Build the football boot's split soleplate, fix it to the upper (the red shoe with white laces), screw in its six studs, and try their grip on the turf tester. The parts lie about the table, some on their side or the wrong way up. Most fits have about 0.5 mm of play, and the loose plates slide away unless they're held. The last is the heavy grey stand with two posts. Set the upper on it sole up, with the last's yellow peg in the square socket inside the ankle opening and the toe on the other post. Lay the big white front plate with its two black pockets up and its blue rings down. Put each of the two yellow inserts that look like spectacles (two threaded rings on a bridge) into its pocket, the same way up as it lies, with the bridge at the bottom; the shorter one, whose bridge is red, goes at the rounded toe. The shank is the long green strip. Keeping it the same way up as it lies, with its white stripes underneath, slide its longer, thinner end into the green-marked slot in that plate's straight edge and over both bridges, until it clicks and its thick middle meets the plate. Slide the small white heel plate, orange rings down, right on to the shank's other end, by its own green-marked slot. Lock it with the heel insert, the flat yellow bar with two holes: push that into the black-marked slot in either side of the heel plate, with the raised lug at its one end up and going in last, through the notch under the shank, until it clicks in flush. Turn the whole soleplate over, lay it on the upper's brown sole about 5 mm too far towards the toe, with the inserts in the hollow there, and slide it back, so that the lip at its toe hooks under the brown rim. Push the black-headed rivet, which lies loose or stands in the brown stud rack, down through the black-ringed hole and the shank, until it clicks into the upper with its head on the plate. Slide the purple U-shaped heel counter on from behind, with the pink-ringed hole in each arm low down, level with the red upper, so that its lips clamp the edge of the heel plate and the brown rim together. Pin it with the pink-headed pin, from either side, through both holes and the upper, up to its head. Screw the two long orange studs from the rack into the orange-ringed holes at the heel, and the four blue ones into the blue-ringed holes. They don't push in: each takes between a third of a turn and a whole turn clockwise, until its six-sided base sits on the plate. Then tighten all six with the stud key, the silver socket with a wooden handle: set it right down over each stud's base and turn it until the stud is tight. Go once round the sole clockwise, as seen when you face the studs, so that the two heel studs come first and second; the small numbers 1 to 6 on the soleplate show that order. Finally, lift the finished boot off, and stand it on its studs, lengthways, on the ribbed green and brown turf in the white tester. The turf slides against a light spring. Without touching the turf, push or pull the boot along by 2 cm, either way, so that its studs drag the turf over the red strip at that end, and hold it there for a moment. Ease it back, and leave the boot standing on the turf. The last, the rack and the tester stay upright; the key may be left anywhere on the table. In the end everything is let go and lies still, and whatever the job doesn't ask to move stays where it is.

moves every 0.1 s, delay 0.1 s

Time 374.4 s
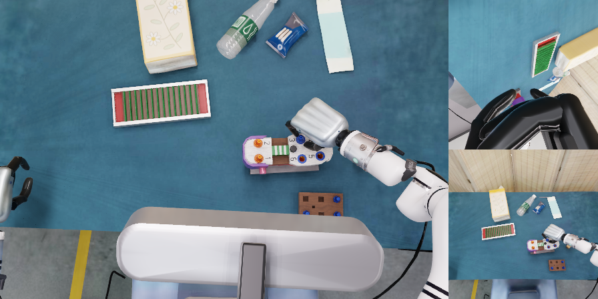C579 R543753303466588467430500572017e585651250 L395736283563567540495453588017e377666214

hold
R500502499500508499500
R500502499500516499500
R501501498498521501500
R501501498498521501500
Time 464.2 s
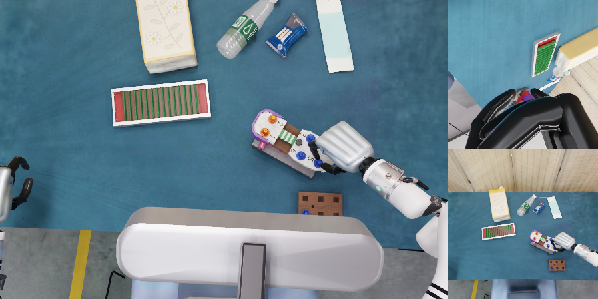C579 R554754290452582469445499583012e587651248 L395736283563567540495453588017e377666214

R500501500499520501500
R500501500499520501500
R500501500499512501500
R499501499499504501500
R499501499
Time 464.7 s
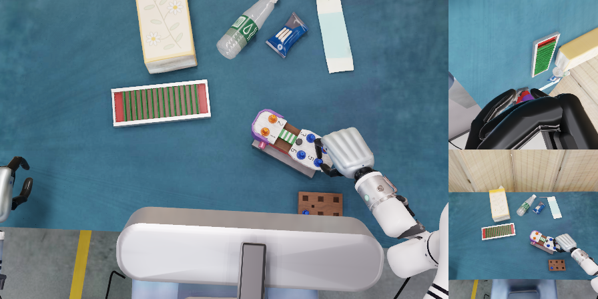C579 R554754290445582483470500595012e587651248 L395736283563567540495453588017e377666214

R498502499
R498501499
R498501499
R499501499
R499501499
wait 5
R498501498500508500500
R498501498500515500500
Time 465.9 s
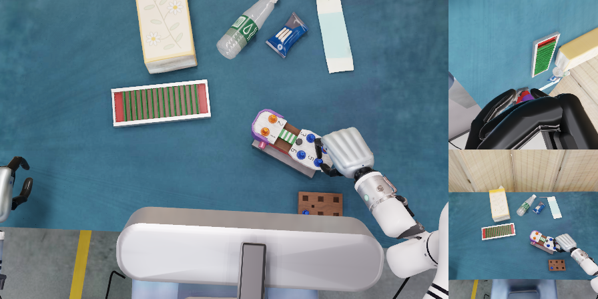C579 R554754290445582484472500596012e587652249 L395736283563567540495453588017e377666214

R498501498499518501500
R498501498499518501500
R498501498500519501500
R499501498500519501500
R499501498499518501500
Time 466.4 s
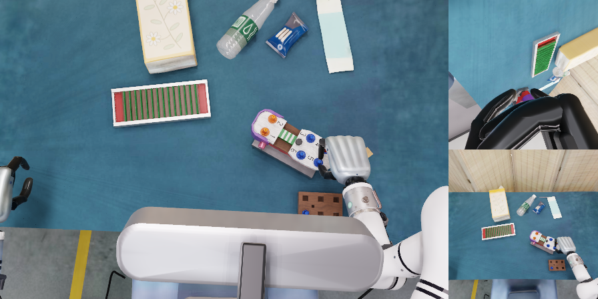C579 R554754290443582503503499600012e583657251 L395736283563567540495453588017e377666214

R499501498499518500500
R499501498500511500500
R499501498500503500500
R499501499
hold
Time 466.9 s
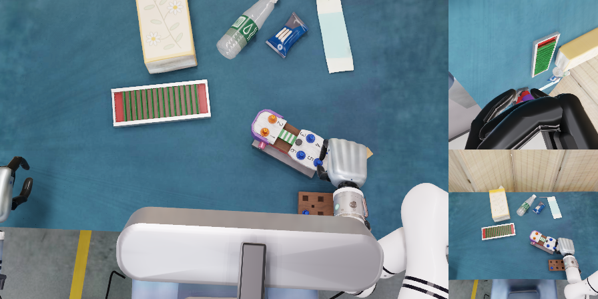C579 R554754290444582513522499598012e578663253 L395736283563567540495453588017e377666214

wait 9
R499501499499507501500
R499501499499513501500
R498501498500516500500
R498501498500516500500
R498501498500516500500
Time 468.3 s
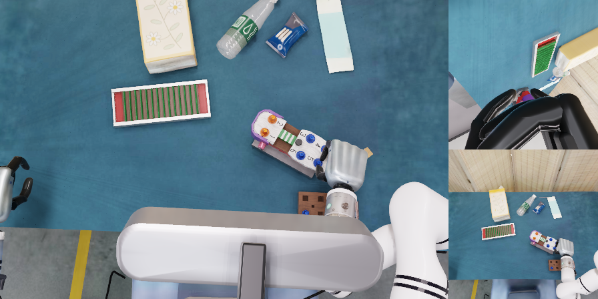C579 R554754289447582523539499592012e575667254 L395736283563567540495453588017e377666214

R498501499500516500500
R498501499499509501500
R498501499
hold
hold
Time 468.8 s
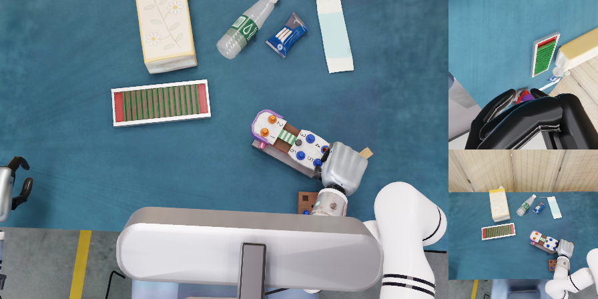C579 R553754289452582531554500584012e570671255 L395736283563567540495453588017e377666214

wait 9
R498499500500500500516
R499498499500500500516
R500481500500498501509
R502464502500496501505
R508464508502490502500
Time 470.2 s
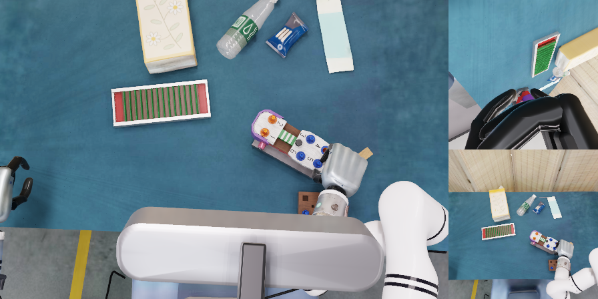C579 R552750288450582529552502586020e573667255 L395736283563567540495453588017e377666214

R512474510503484503500
R516480508502481503505
R515481509502481503505
R515482509502481503505
R515482508502481504500
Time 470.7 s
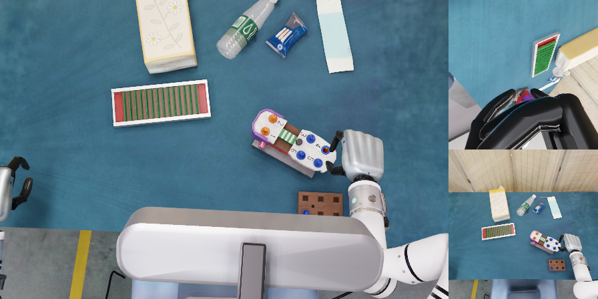C579 R556739291437577513523502597021e589646246 L395736283563567540495453588017e377666214

R516483507502481503505
R516484506502481502500
R514485505502480502500
R514486505502480502500
R513490502502479500500
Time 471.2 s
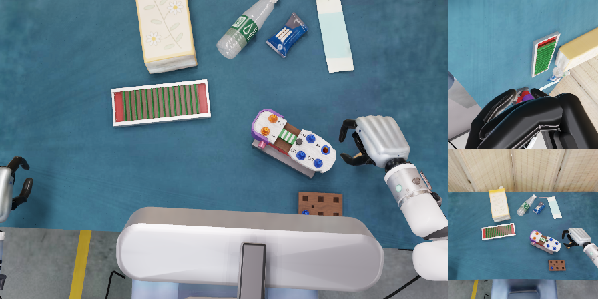C579 R561732294429571494493501600023e600633230 L395736283563567540495453588017e377666214

R512493499503479499500
R505507488503480498500
R497519479503481497500
R490526474502489497500
R489525477503496497500
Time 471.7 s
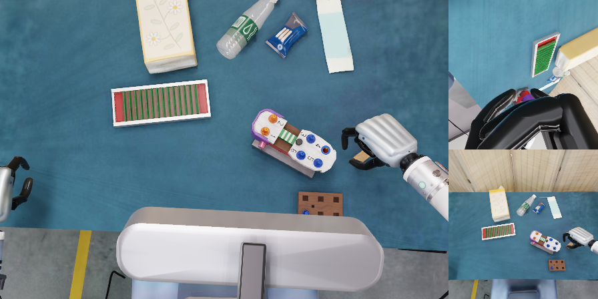C579 R564733290435571473460499592023e604637226 L395736283563567540495453588017e377666214

R488524478501500499500
R493515487
R492515487501500499500
R491520484502500497500
R488524479501500498500
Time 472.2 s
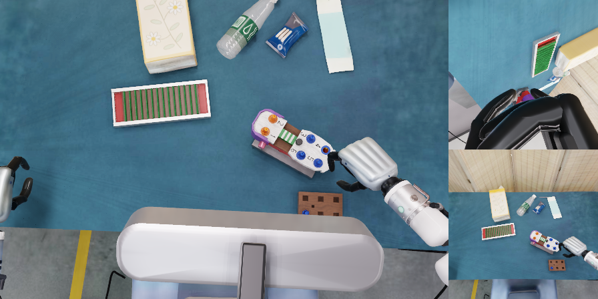C579 R559747279442577472455499589023e607646226 L395736283563567540495453588017e377666214

R493516487
R493516486501501499500
R492521484502500497500
R490523480501500499500
R494516487501501499500
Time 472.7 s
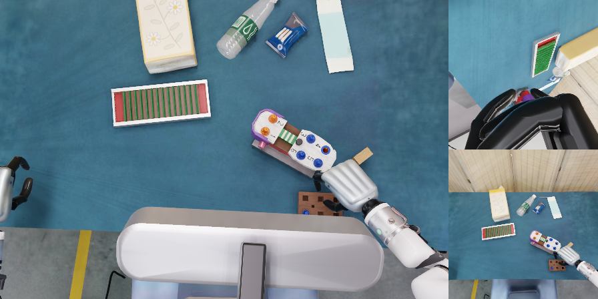C579 R554758270447580472453500589023e609657224 L395736283563567540495453588017e377666214

R496514491
R496513494501501499500
R498512495
R499509497
R500507498
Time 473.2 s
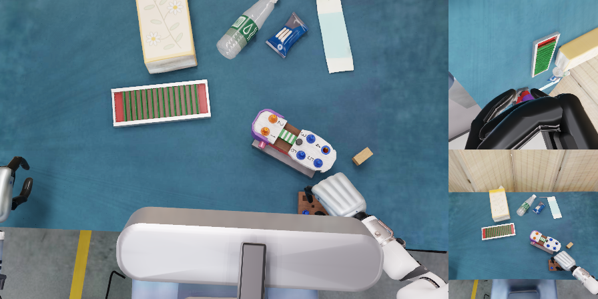C579 R551766265448581472453501589023e609665223 L395736283563567540495453588017e377666214

R499506498502500499500
R500505499
R500505499
R501505500
R500504500
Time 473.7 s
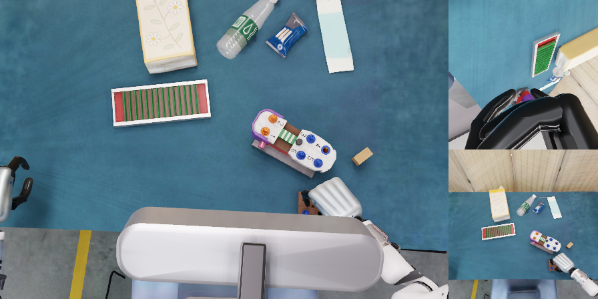C579 R550769263449581472453501588023e609670223 L395736283563567540495453588017e377666214

hold
R502499502
R503498503
R502498502
R502498502
R502498503
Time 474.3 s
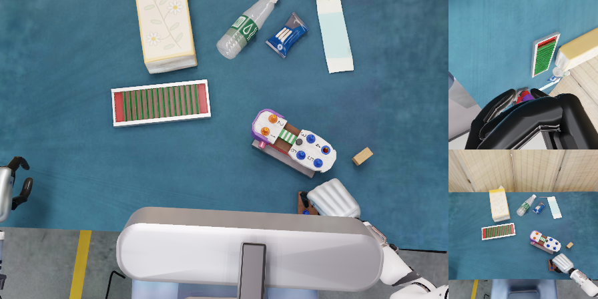C579 R550770262449581473453500588023e609671222 L395736283563567540495453588017e377666214

R502499502
R502499501
hold
hold
hold
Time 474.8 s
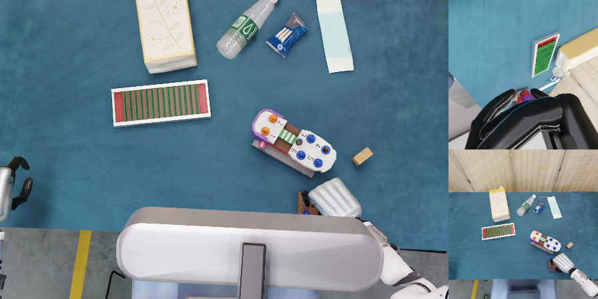C579 R550770263449582473454500589023e609671222 L395736283563567540495453588017e377666214

hold
R498505499
R496509498
R494510496
R496506497
R497506499
R498507500
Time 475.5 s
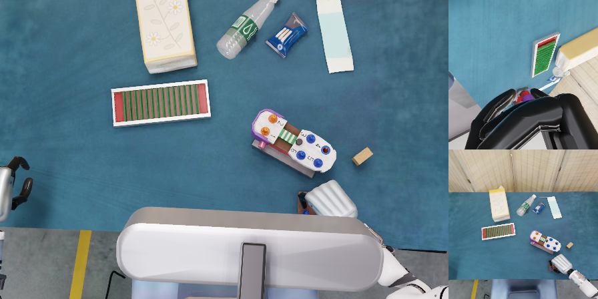C579 R549773262449582473453500588023e608674222 L395736283563567540495453588017e377666214

R498508499
R498506498
R497504498500501500488
R498502499500501500488
R498501500499501500481
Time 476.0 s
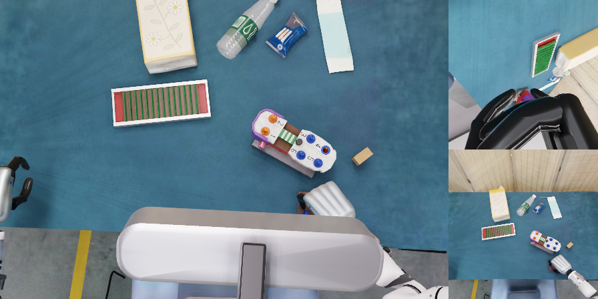C579 R549776262450582474454500589020e608677222 L395736283563567540495453588017e377666214

R498501501500500500486
R498501500500500501492
R498501500500500501492
R499501499500500500492
hold
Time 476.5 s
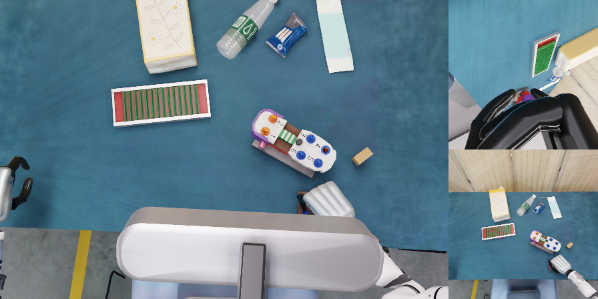C579 R548776262449582474454500589013e608677222 L395736283563567540495453588017e377666214

hold
hold
R500498500
R501495500
R503492501
R504491503
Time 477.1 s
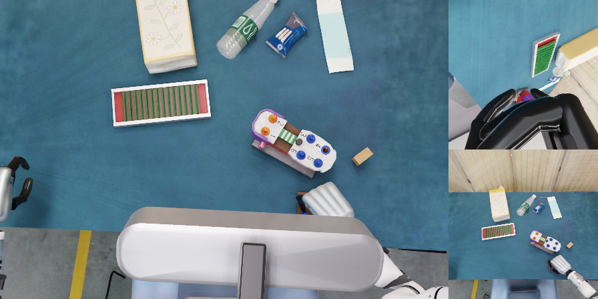C579 R548775261449582474454500589013e608676222 L395736283563567540495453588017e377666214

R503485503
R502479503
R503465508501499499492
R505453513
R506448518501499499492
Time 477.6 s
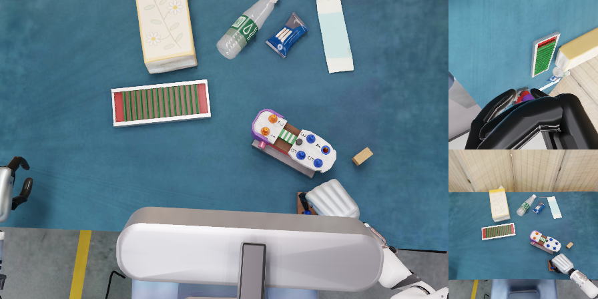C579 R548764262449581473454501589013e609665223 L395736283563567540495453588017e377666214

R506449518501499500492
R508455527502497499492
R509461534502496499492
R509476539503495498492
R509489538503495498492
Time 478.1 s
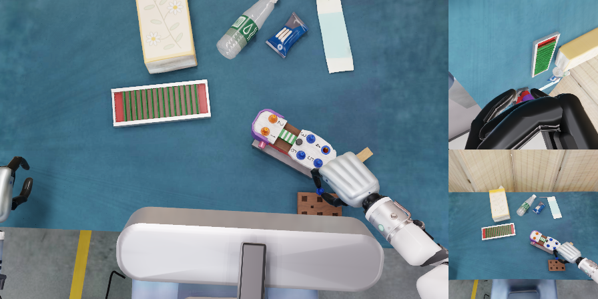C579 R551743272448580471452501588013e606642226 L395736283563567540495453588017e377666214

R508496534502495499492
R506501532502495499492
R504505528501495499492
R503506523501496499492
R503505518501497499492
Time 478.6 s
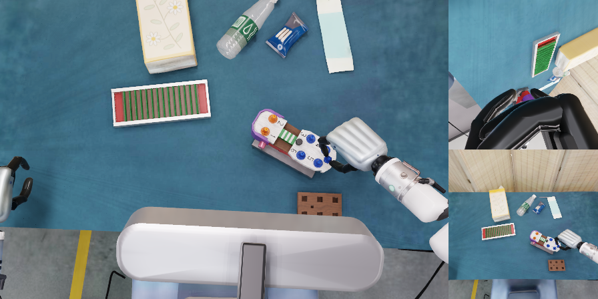C579 R556742289450581469447500585013e602641232 L395736283563567540495453588017e377666214

R501503511
R500505507501498500492
R499507505
R499507504
R499505504
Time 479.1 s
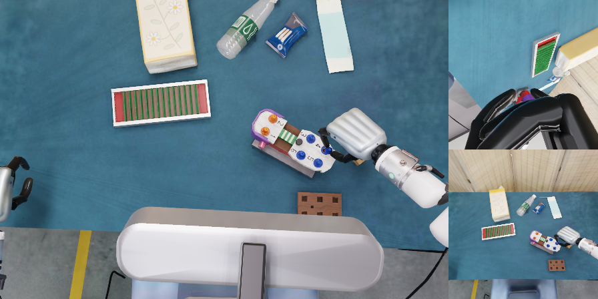C579 R557746295452582468445500583013e600646236 L395736283563567540495453588017e377666214

R499505504
R499505503
R499505503501498500492
R499503503
R499501501
